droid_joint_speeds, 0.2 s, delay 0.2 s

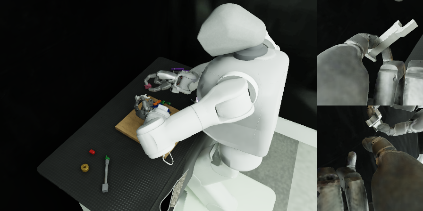R joints 49 -42 12 103 -121 -39 -35, 465 12 231, 53 71 -45, -83 35 -43, 23, tips -42 -80 195, -38 -109 194, -21 -77 97, -3 -80 91, 17 -87 79. L joints 72 -47 -19 100 39 -15 34, 472 85 204, 61 -75 27, 37 -2 -93, 11, tips -40 90 190, -40 108 191, -20 80 101, 0 82 92, 19 85 84. Camera -75 837 1086, 35 -61 -71, -86 -51 1

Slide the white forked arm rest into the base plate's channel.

[0.02, 0.00, -0.01, 0.00, -0.01, 0.00, 0.00, 0.74, 0.000, 0.000, 0.000, 0.000, 0.000, 0.000, 0.000, 0.000, 0.000, 0.000, 0.000, 0.000, 0.000, 0.000, 0.000, -0.34, 0.14, 0.46, -0.08, -0.02, -0.08, -0.02, 1.00, 0.000, 0.000, 0.000, 0.000, 0.000, 0.000, 0.000, 0.000, 0.000, 0.000, 0.000, 0.000, 0.000, 0.000, 0.000]
